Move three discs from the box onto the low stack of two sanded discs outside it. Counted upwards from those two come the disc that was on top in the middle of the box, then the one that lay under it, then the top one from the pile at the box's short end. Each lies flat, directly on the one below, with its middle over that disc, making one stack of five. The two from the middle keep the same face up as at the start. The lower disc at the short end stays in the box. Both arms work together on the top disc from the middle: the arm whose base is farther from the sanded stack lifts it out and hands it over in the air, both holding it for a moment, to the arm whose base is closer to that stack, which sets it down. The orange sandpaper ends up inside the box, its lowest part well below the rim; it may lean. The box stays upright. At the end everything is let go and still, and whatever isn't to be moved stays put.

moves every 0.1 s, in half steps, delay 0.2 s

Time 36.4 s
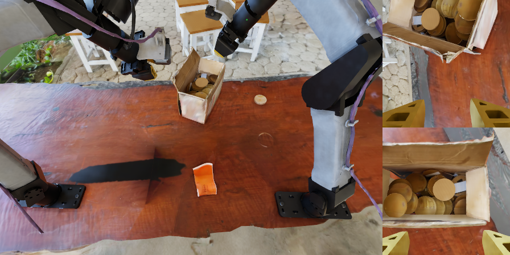C557 R522573373453585524539496592058 L473576351543582538495545411034

L500506500
L500506500
hold
hold
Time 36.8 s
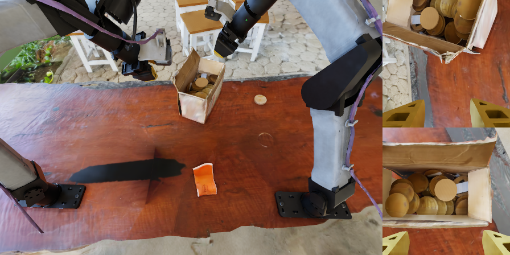C557 R521574372453585523538496592058 L474577352543582538495544410034

hold
R484522511498502501500
R464544522
R461548525
R450558532498502501500
R445560540499504503500
R454544539502506503500
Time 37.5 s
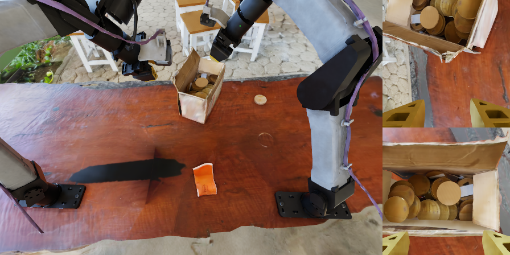C557 R518579373453586520537498593058 L473577352543582538495544410034

R455544541503508505500
R457542540506508505500
R465526537509508506500
R476542531507506503500
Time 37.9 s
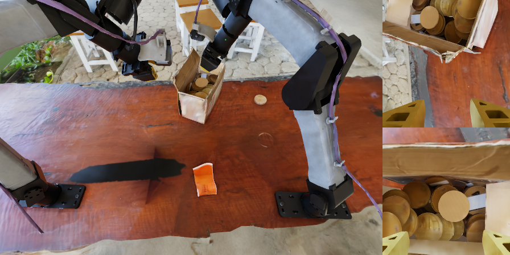C557 R511591376454588515536503593058 L473577352543582538495544410034

R485556525503506501500
R492554520502506499500
R492540520506506501500
R492524523511506505500
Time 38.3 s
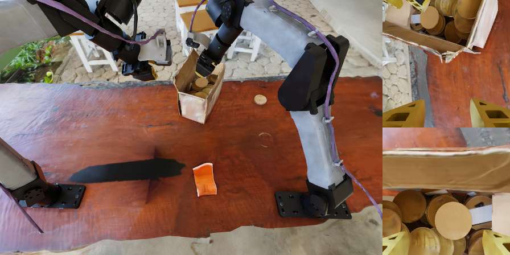C557 R508599377455588514537504593058 L473577352543582538495544410034

R494520519511506505500
R494502519512506504500
R492482520516506506500
R493476522517506507500
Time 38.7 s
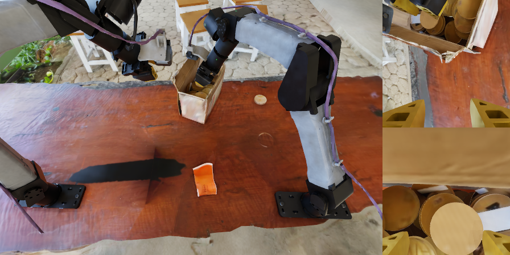C557 R508609377457589511537507593058 L473577352543582538495544410034

R496482515513506505500
R499480516513506505500
R500484514512506504500
R500488514512506504500
